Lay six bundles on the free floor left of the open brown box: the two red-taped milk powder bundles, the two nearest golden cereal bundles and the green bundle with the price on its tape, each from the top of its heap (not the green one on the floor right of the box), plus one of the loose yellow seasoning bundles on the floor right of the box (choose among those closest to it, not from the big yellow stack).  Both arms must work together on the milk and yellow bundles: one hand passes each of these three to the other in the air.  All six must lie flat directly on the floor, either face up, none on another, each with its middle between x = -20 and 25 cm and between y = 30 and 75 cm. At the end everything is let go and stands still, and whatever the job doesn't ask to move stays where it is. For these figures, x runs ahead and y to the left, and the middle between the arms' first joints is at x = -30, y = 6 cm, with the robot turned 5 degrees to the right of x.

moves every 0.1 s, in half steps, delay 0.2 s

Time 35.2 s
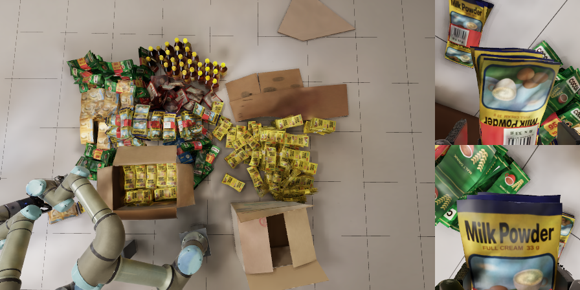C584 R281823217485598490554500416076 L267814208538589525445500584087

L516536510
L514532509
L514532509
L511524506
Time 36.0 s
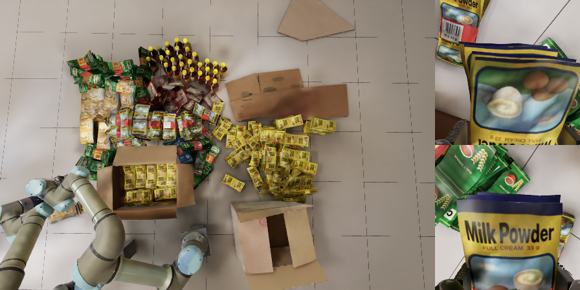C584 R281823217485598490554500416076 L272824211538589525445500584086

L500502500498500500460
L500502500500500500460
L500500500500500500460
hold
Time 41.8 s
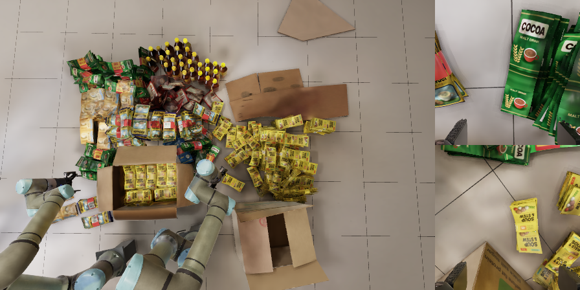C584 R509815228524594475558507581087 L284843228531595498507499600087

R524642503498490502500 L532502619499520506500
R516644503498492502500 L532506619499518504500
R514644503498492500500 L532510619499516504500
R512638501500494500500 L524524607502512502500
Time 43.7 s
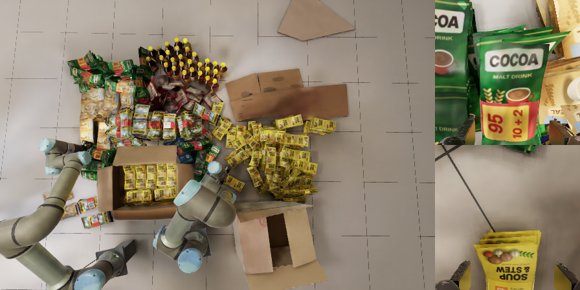C584 R517875229526594477547509588081 L295856271525597493525500597074

R512536490 L511538496
R510532492 L509534496
R508532491 L509534496
R505524495 L507522497
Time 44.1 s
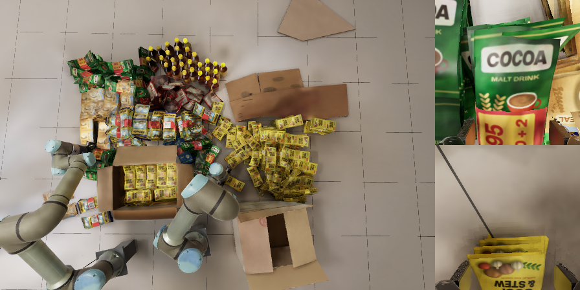C584 R519882227526594477547509588081 L296863270525597493525500597074

R505514497 L504514499
R502504498500500500460 L502506498500500500460
R502502498500500500460 L500504498500500500460
R500500500500500500460 L500500498500500500460
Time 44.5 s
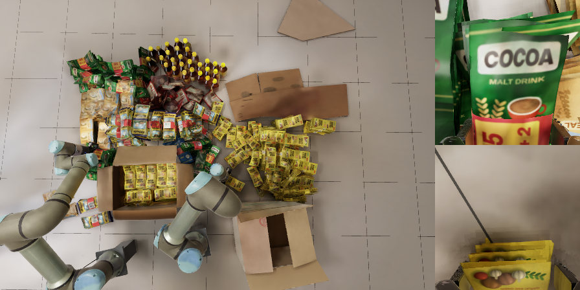C584 R520885226526594477547509588080 L297866270525597493525500597072

R500500500500500500460 L500500498500500500460
R500476500500500500460 L500476498500500500460
R500454500500500500460 L500454498500500500460
R500422500 L500422500
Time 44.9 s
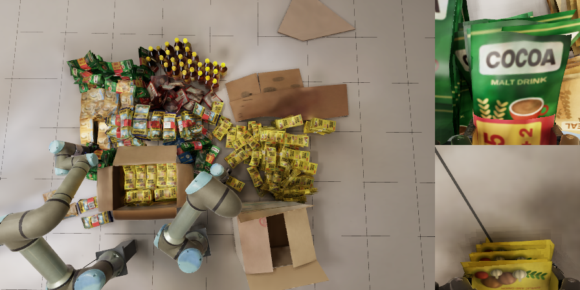C584 R520885226526594477547509588065 L297866270525597493525500597065

R500408502 L500406502
R502414502 L500412500
R502430502 L500428500
R500464500 L500462500
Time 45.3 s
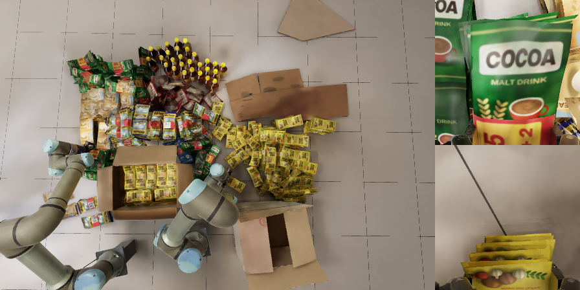C584 R520870226526594477547509588065 L297851270525597493525500597064

R500482500 L500482502
L500496502
L500496502
hold
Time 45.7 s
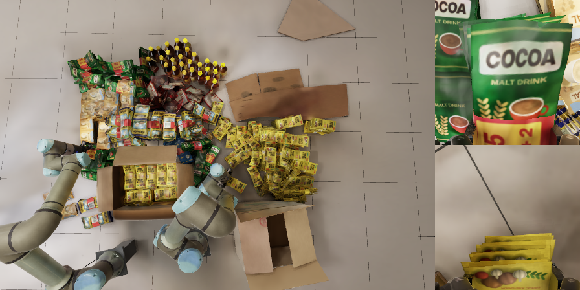C584 R520866226526594477547509588065 L297847270525597493525500597064

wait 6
R496474501500504500490 L485498476500496500490
R491448502500508500490 L471496453500494500490
R485406503500514498490 L448494417500488500490
R481386504500516500490 L438494399500488500490
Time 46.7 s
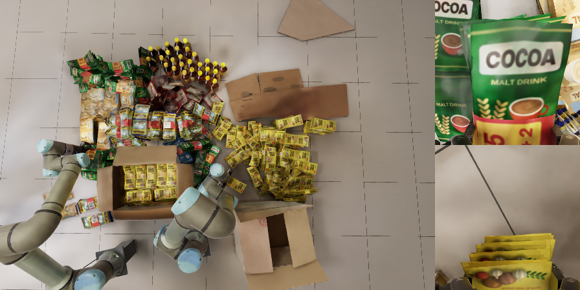C584 R520861226525594476549509587065 L295846266525597494523500597064

R479368504500518500490 L427492382500486500490
R478364506500518500490 L426492380500486500490
R476362505500520498490 L426492378500484500490
R476362507500520498490 L428494378500484500490
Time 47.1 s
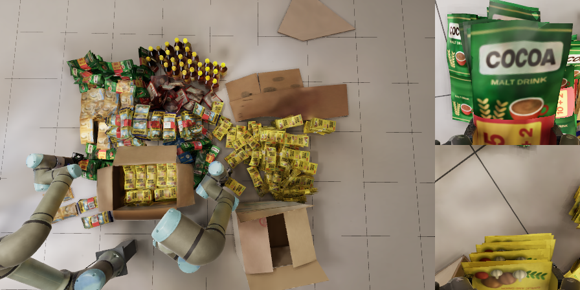C584 R516839226522594473558509581064 L283845246526597496515500599064

R466366507500522500490 L428496376500484500490
R455368509500524500490 L428500376500484500490
R430382510502528500490 L433508373500484500490
R414394512502530498490 L435512374500486500490
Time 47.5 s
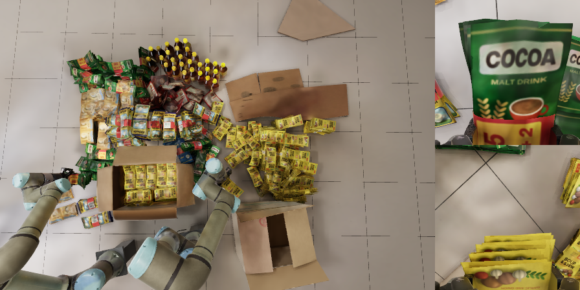C584 R510814227519593470569510572064 L270844223526597498504500600064

R389420513500530500490 L440518370500486500490
R379438513500532500490 L442522371500486500490
R366464514500532500490 L446528370500484500490
R364478514500532498490 L448532370500484500490
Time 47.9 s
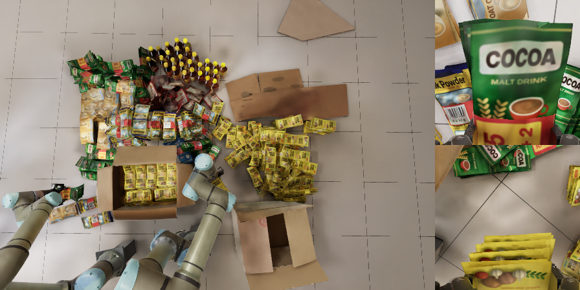C584 R491798229513593467581510558064 L259847200526597501495500600064

R360490515500530500490 L450536371500486500490
R360494513500530500490 L453540369500486500490
R360494515500530500490 L454542369500486500490
R360494515500528500490 L455542368500484500490
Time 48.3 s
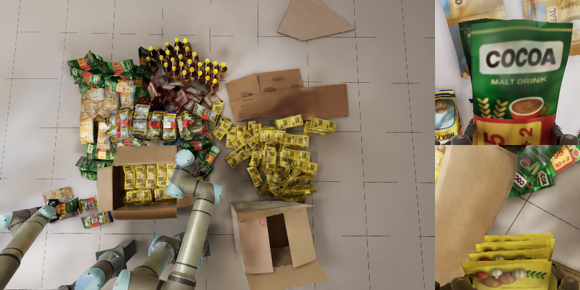C584 R466795231506594465591509540064 L250853177525597504486500599064

R360496515500528500490 L455542368500486500490
R360496515500530500490 L455542368498486498490
R360496513500530500490 L457546376498486498490
R360496513500530500490 L458552382500486500490
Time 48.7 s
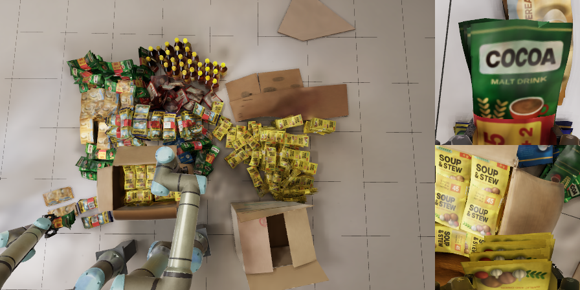C584 R440793234500594465597509523064 L242860153525597506477500597064

R358496512500530500490 L473570418500490500490
R360496515498530500490 L484584450
R360496515500530500490 L496580483
R360496515500530500490 L498564491
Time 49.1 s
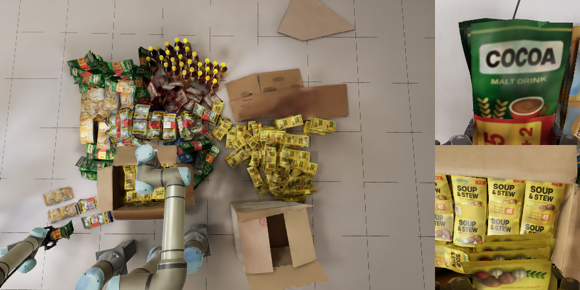C584 R414792236493594466600509503064 L236872137525597507470500595064

R358496514500530500490 L500550498
R358496514498530500490 L500544498
R360496515500528500490 L500530498
R360496515500530500490 L500518498
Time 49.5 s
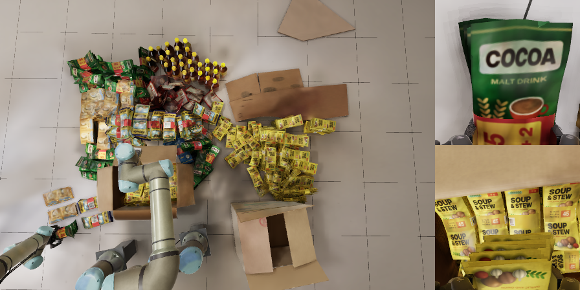C584 R388791239487594467598509484064 L236882136525597507470500595064

R360496515500530500490 L500508498500500500523
R358498512500530500490 L500506498500500500523
R358498512500530500490 L493474496500500500523
R359500510500530500490 L487446495500500500517
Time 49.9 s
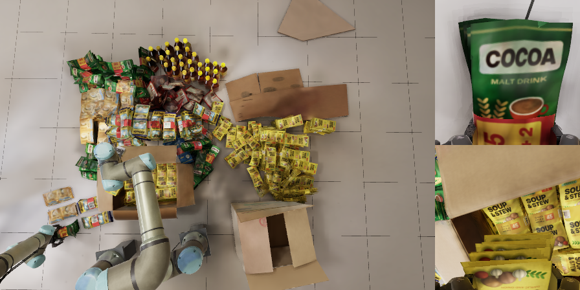C584 R363790242481594471594509466064 L235884136525597508470500595071

R358506504498530500490 L485402511500496498500
R357514498500530500490 L490382528501494496500
R362526487500530500490 L505374562504490493500
R366534477500532500490 L515382583506488491500
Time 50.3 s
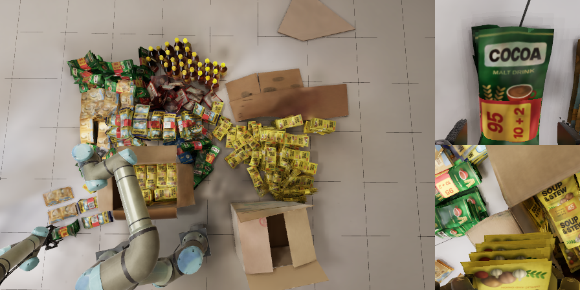C584 R337790243476594475585509449064 L233869138526596508468500595087

R373546462498530500490 L524388597506486489500
R377554453500530500490 L524386597504486489500
R387566443500528500490 L524386599504486489500
R395572436500528500490 L524388599504486491500
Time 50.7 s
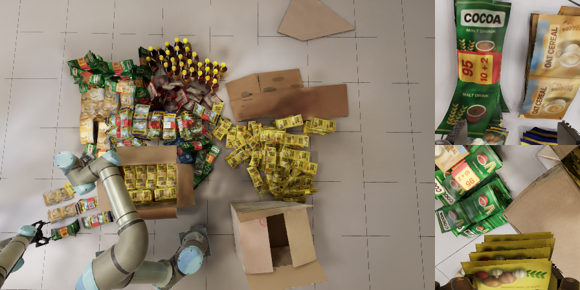C584 R313798237471594480574509433064 L237847154531594514461500592087

R405580437498526500490 L524388599506486491500
R411582440498524500490 L524388597504486491500
R426580453500520500490 L533396603504486489500
R437574462500516500490 L544404608504488491500
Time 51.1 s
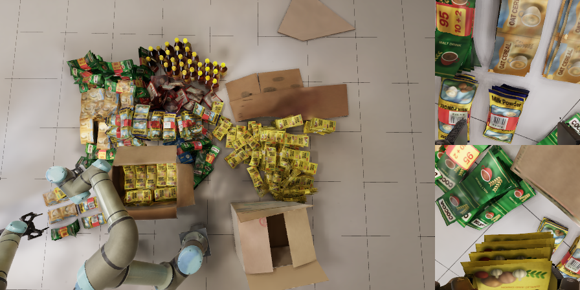C584 R295811226468594485561508421064 L241827172535592519452499588087

R454566474500512500490 L566428610504492493500
R461560479500510500490 L578444611503494495500
R480536489 L591472608
R491516496 L595488600
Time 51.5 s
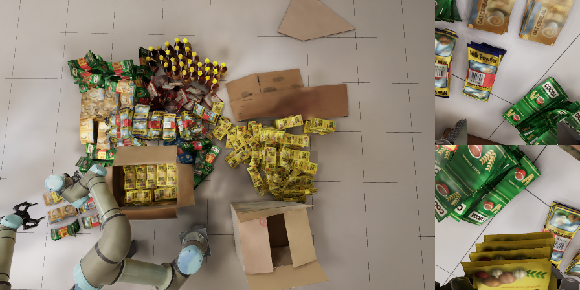C584 R285823220467594488554509416064 L252812192538589524447500585087

R500504500 L581500579
L563500561
L533500530
L514500511
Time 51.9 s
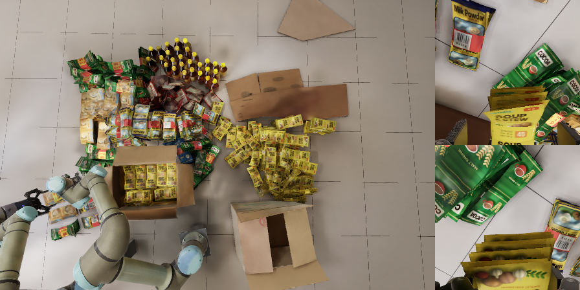C584 R284824220467594489553509416064 L267810208538589524446500584087

hold
hold
hold
hold
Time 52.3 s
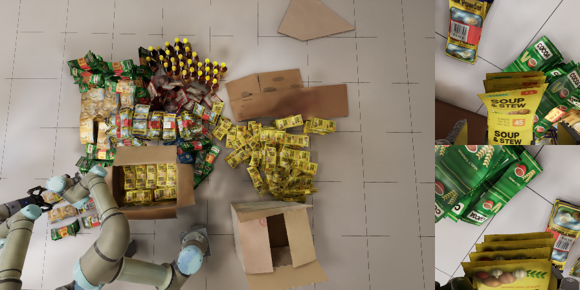C584 R284825220467594489553509416064 L268810209538589524446500584087

hold
L509520508
L517538514500502500500
L525552518
L524550513
L522544511
L518538510
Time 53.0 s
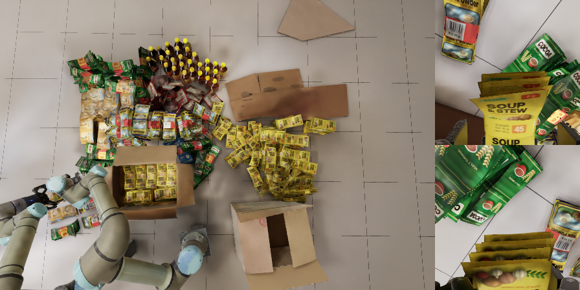C584 R284825220467594489553509416064 L271817212538589524447500585087

L516534510
L515534507
L513524505
L507514504
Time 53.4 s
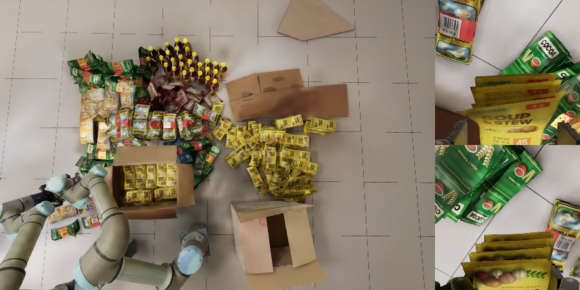C584 R284825220467594489553509416064 L274824213538589524447500585087

L503506503500500500460
L502504500500500500460
L502502500500500500460
L504502499498500500460
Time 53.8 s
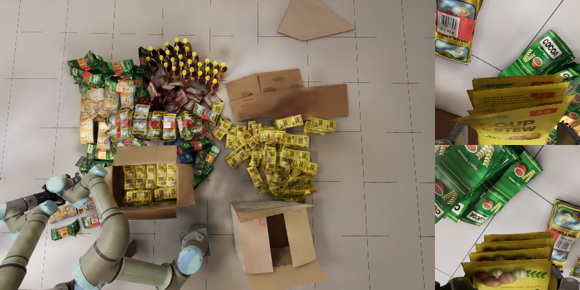C584 R284825220467594489553509416064 L275825214538589524447500585069

L502502498500500500460
L502502498500500500460
L502500500500500500460
hold
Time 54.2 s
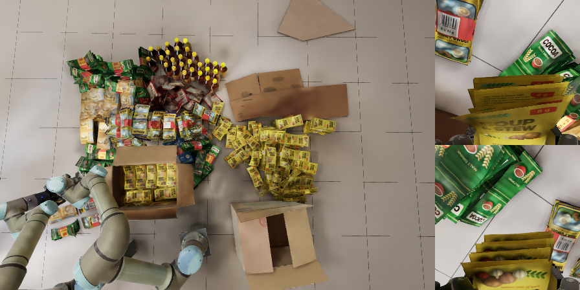C584 R285825220467594489553509416064 L275826214538589524447500585063

hold
R498496500
R498496500
R498498500
R498496500
R498496500
R498496500
R498496500500498500524
R498496500500498500524
R506474501500500500524 L500526498
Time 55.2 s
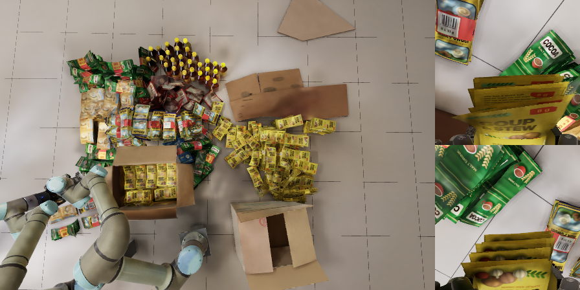C584 R285825220467594489553509416064 L275826214538589524447500585062

R515452505500500500517 L499552496
R536418514500504498506 L487572456500504500490
R548404523501506496500 L476568421500506500490
R570400536501516488500 L464556384500508502490
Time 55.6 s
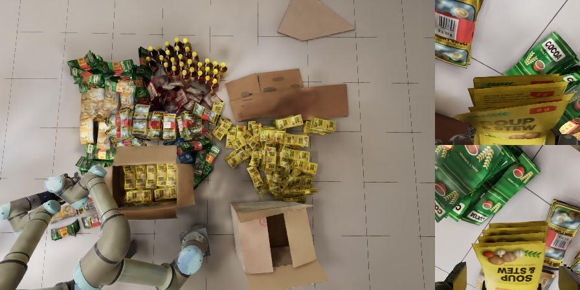C584 R287818220467594488553508416087 L275833212539589524448500585062

R582406544499524484500 L461546375500508502490
R590418548498530479500 L459538368500508502490
R588426548500530480500 L461538369500508502490
R569446539500524482500 L461538367498508502490
